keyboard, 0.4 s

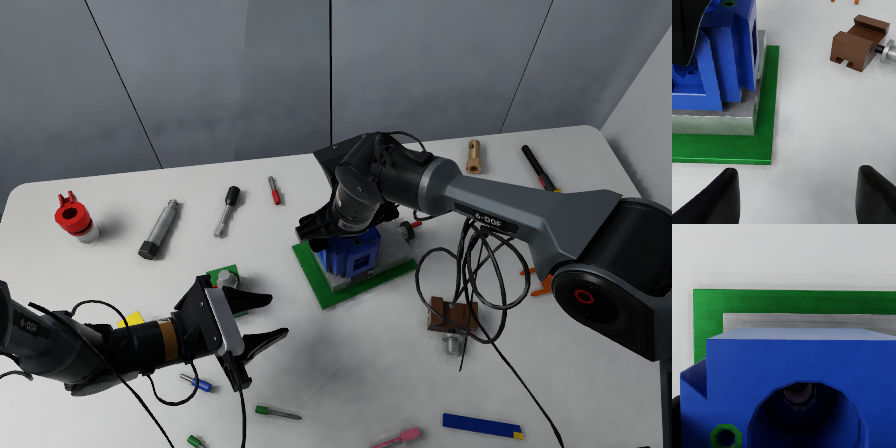R 13 604 392, -11 96 25, 90 -1 44, 87. L -91 606 250, 82 42 40, 45 -2 -89, 52. Camera 710, 0 83 55, 100 0 0

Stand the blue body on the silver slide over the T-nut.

R> f6 x41 L> x1
